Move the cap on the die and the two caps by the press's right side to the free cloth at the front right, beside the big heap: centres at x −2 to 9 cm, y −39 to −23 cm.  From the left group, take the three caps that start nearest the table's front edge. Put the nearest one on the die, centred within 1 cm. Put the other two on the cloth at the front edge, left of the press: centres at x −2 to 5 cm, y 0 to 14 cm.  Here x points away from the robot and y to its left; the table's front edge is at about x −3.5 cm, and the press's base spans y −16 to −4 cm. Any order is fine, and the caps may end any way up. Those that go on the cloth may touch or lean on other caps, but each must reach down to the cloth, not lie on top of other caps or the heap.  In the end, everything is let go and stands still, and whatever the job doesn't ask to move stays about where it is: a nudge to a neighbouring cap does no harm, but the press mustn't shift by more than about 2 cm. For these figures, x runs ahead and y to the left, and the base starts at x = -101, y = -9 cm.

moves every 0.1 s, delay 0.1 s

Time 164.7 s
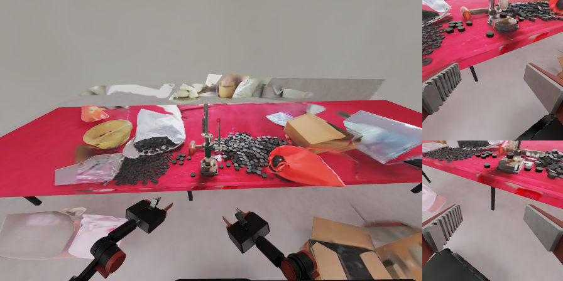C537 R519677333455548576586500551071e589642215 L438678349540547579589499455071e385641222 E500537

B519501500
B519501500
B519501500
B518501500
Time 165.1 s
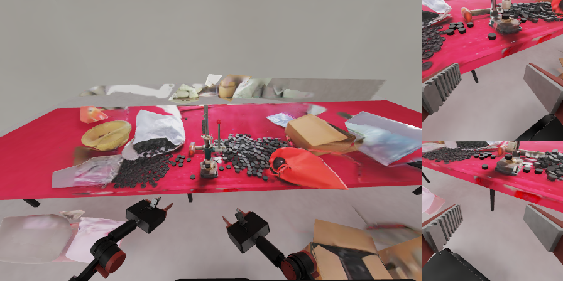C537 R520674335455548576586500551071e590639217 L439675351540547578589499455071e386639225 E500537

B518501500
B518502500
B518502500
B519502500
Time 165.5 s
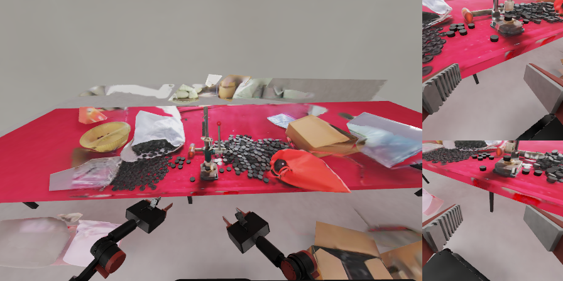C536 R520672337456548576586500550071e589637218 L439673354541547578589499454071e385637228 E500537

B519501500
B519501500
B518501500
B518501500
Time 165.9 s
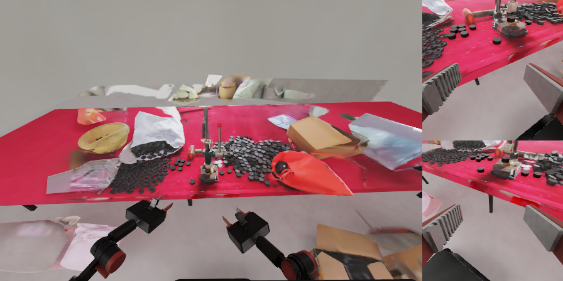C537 R520671339456548576586500551071e590636220 L440672355541547578589499454071e386636229 E500537

B518501500
B518501500
B518501500
B518501500
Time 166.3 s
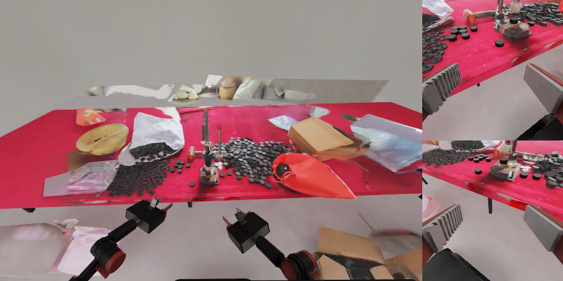C537 R519672335455548576586500551071e589637216 L438673351540547578589499454071e385636225 E500537

B518501500
B519501500
B519501500
B519501500
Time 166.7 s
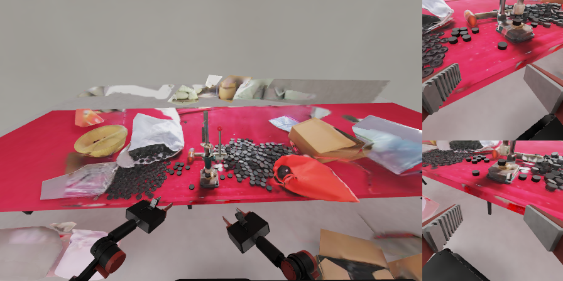C537 R518675336455548576586500551071e588640217 L437676352540547578589499454071e384639225 E500537

B519501500
B518501500
B518501500
B518501500
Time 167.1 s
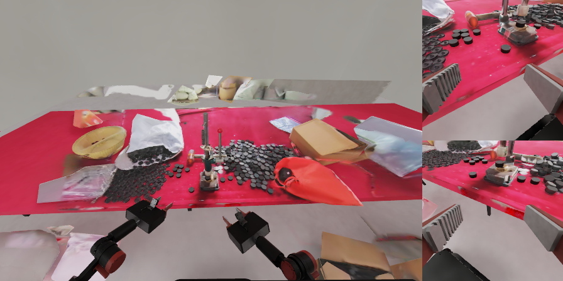C537 R520673337455548575586500552071e591638219 L439674352540547579589499455071e387638225 E500537

B518501500
B518501500
B518501500
B518501500
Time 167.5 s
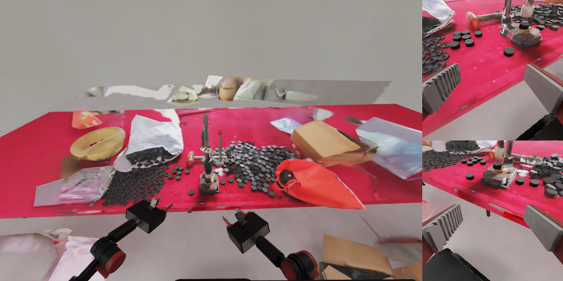C537 R521671334455548576586500551071e591636216 L440672350540547578589499454071e387636224 E500537

B519501500
B519501500
B519502500
B519502500
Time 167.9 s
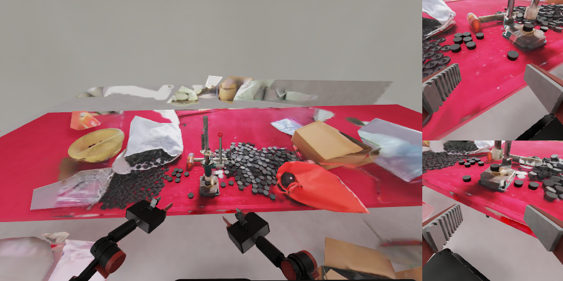C538 R520671333455548576586500551071e590636215 L439673349540547579589499455071e386636222 E500537

B518501500
B518501500
B518501500
B518501500
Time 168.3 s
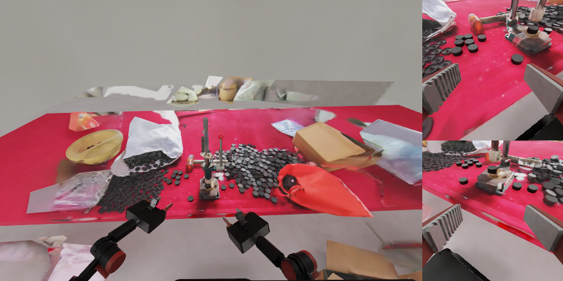C537 R522674337455548576586500551071e591639219 L441675354541547578589499454071e387638228 E500537

B518501500
B518501500
B518501500
B519501500
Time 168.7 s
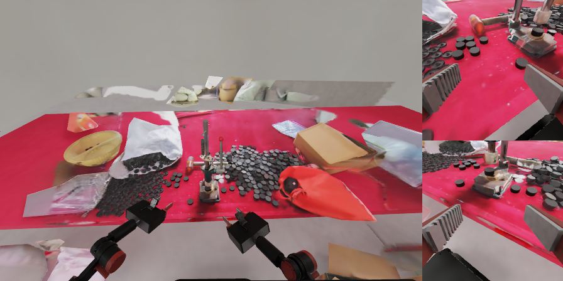C537 R519675337455548576586500551071e589640219 L438676353540547578589499455071e385640227 E500537

B519501500
B519501500
B519501500
B518501500
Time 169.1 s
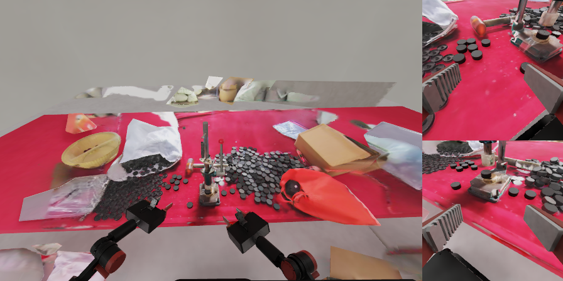C537 R522673336455548576586500551071e592638217 L441674352540547578589499455071e388637225 E500537

B518501500
B513501500
B508501500
hold
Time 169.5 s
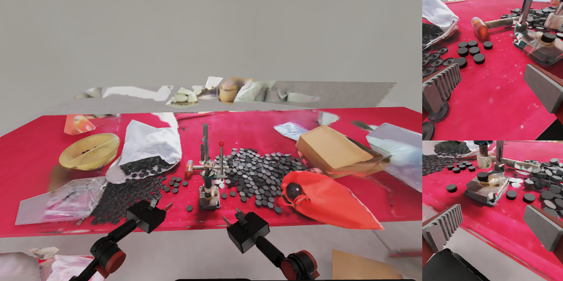C537 R517670336455548576586500551071e588635217 L437671352540547578589499455071e383635225 E500537

hold
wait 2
R495500502501499501500e503502506
R481502510502498503500e504505520
R467505520503497505500e503508537
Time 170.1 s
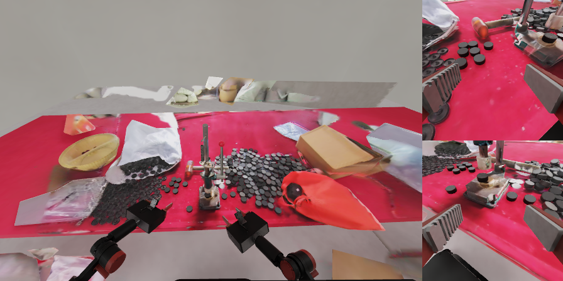C537 R514671337453546576585502552071e588636223 L437671352540547578589499455071e383635225 E500537

R459506527504495505500e504507550
R461509532505494504500e505504558
R470510534506495502500e505500559
R482510534506496500500e505496554
